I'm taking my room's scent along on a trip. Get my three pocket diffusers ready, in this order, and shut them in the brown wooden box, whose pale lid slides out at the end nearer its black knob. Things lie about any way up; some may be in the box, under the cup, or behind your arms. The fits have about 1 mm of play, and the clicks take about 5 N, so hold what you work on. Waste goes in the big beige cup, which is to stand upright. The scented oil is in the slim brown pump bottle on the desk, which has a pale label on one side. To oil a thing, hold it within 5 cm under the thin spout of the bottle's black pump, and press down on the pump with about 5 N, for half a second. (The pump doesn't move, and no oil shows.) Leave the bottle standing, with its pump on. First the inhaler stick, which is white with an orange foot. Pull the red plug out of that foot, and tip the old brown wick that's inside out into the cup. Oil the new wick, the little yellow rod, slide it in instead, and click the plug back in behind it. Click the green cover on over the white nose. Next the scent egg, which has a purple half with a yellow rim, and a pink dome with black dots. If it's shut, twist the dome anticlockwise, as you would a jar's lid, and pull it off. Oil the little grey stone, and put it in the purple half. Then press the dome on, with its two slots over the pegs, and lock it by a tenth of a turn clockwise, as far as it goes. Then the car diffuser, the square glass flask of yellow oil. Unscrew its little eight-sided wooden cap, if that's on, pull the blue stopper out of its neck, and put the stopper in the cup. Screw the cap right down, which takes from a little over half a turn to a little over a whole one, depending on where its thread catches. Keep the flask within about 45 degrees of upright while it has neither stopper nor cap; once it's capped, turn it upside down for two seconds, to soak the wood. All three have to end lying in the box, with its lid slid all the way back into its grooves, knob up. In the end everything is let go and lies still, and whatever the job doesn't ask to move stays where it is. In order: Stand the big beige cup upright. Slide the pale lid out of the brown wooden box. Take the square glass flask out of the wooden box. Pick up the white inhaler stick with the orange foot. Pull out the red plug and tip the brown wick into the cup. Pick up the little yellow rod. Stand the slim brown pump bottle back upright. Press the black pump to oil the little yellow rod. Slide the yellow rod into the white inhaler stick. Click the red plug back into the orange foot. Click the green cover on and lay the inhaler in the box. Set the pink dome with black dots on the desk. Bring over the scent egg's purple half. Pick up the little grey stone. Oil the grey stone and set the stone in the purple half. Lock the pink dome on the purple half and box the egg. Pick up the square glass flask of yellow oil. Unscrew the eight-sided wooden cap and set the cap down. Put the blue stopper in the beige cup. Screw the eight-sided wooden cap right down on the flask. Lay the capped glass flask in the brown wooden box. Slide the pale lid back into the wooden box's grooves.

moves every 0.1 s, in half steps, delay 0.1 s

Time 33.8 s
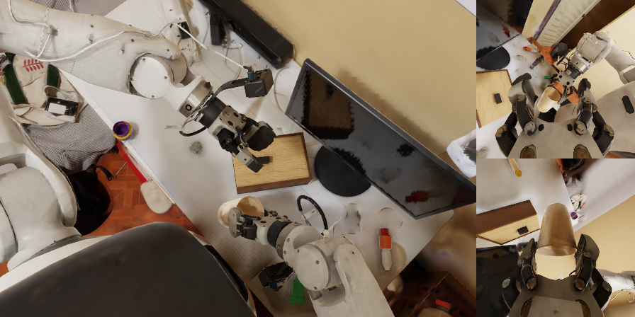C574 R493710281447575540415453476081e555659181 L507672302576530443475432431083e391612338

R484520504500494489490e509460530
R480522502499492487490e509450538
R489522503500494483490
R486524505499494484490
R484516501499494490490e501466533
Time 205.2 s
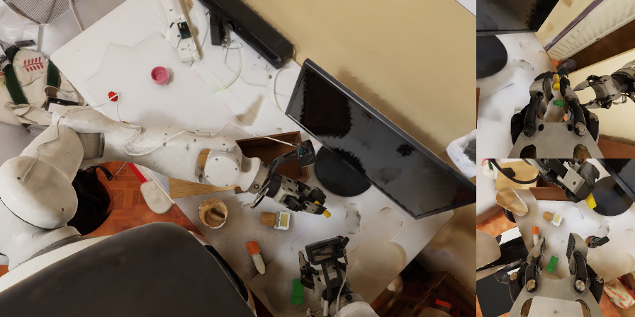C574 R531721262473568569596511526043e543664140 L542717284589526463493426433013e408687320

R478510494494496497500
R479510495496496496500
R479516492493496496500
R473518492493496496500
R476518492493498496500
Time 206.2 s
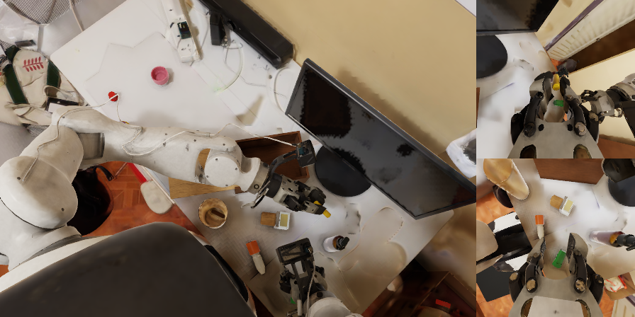C574 R521731257477579557595506530043e543668143 L542717284589526463493426433013e408687320

R482516495496496496500
R478520494493496496500
R478520494493496496500
R478520494494496497500
R476520492494498497500
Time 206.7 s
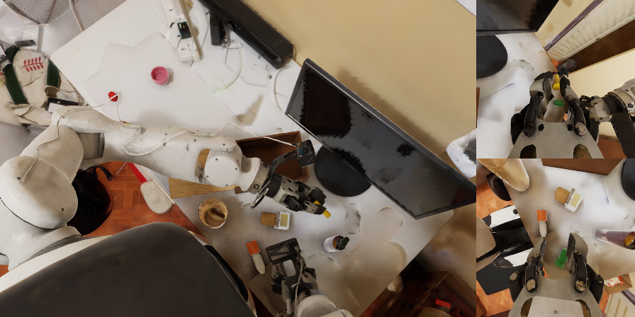C574 R518736255479583552595504532043e542671145 L542717284589526463493426433013e408687320

R476520492493498496500
R478518494494496497500
R480516494496496498500
R483514494494498497500
R485514495494498497500
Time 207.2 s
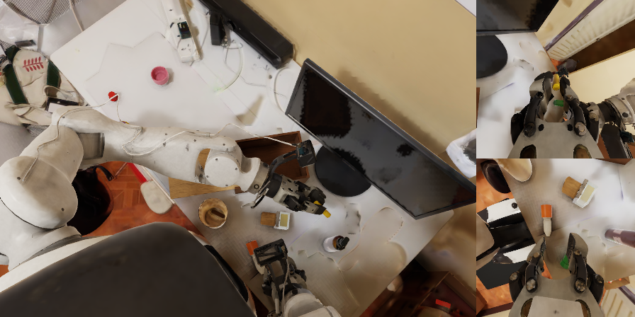C574 R514740253481586548594502534043e542673147 L542717284589526463493426433013e408687320

R484512498
R486512497496498498500
R489510497
R490508498497498497500
R494508497
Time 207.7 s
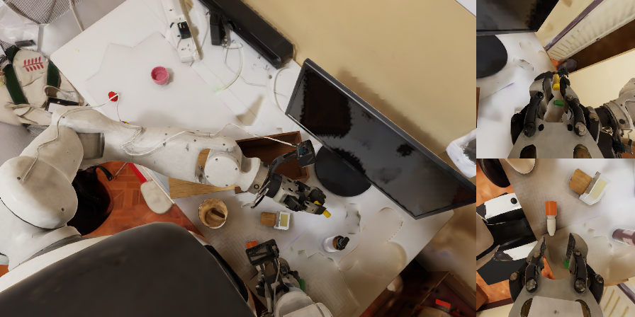C574 R510744251482588543594501535043e542675149 L542717284589526463493426433013e408687320

R492508497
R493506498497500500500
R493506498
R493506501499500499500
R494508500497500497500
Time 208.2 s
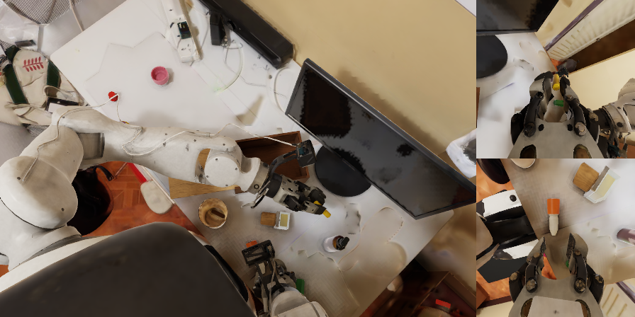C574 R509746251483589541593501536043e541676150 L542717284589526463493426433013e408687320

R492508497
R493506498499498499500
R493506498
R493506498497498500500
R493508498
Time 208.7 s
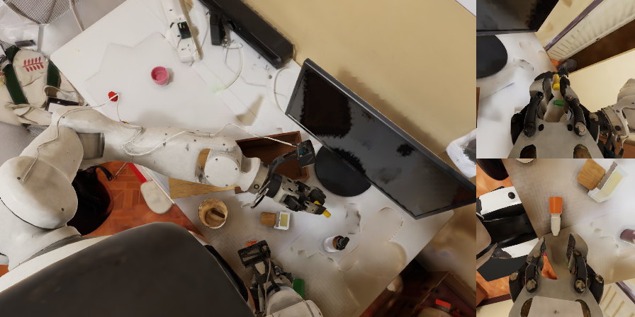C574 R508748250484590540593500536043e541677151 L542717284589526463493426433013e408687320

R494504500e493510501
hold
hold
hold
hold
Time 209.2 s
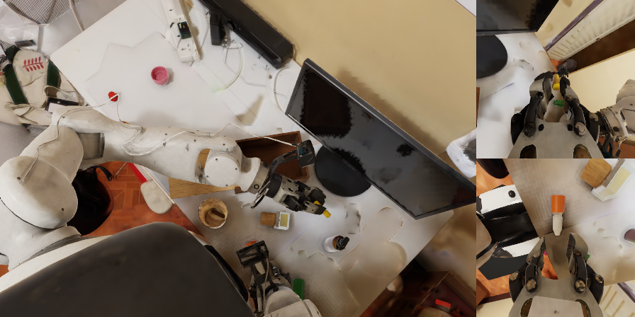C574 R507749249484591538593501537043e540679151 L542717284589526463493426433013e408687320

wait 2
R498510507499502499500
R498520513497502497500
R495530515
R494534514496502498500
R496524510
R496520507
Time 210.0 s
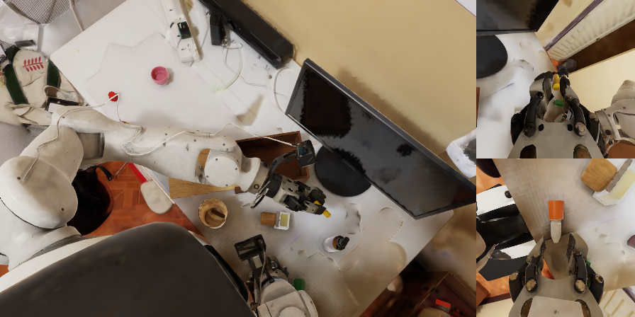C574 R506754253486592537593500536043e539682156 L542717284589526463493426433013e408687320

R498522507
R497522506
R497514503
R497510503
R497512503
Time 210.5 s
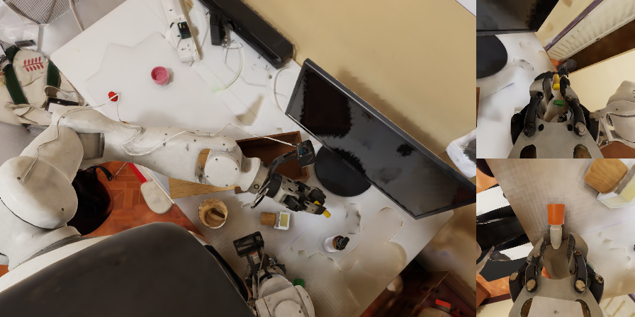C574 R505758254486592536594500535043e538684158 L542717284589526463493426433013e408687320

R498514504
R498516504
R498514504
R499508501500500500460
R499504499500500500460
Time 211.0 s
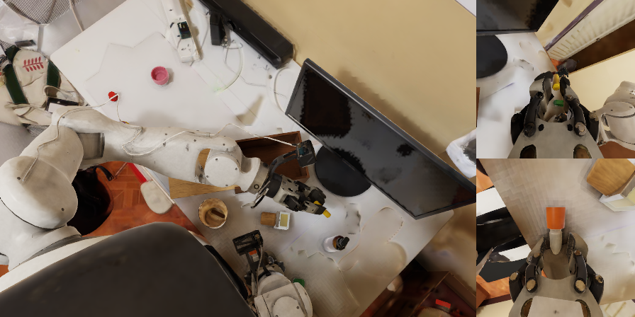C574 R505761256486592537594500535037e537686159 L542717284589526463493426433013e408687320

R499502499500500500469
R499502499499500501478
R499502499499500501478
R500502500500500500478
hold
